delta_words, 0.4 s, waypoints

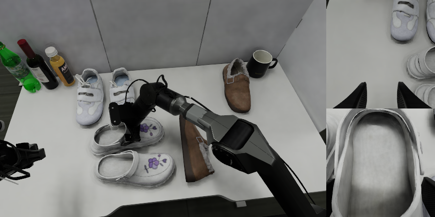R -144 639 310, -54 82 -17, -29 1 96, 88. L -329 461 174, -12 79 60, 98 -1 20, 32. Camera 712, 0 84 54, 100 0 0

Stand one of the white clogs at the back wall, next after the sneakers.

R right 1 up 42 tipaway 0 close 41 L right 0 open 1
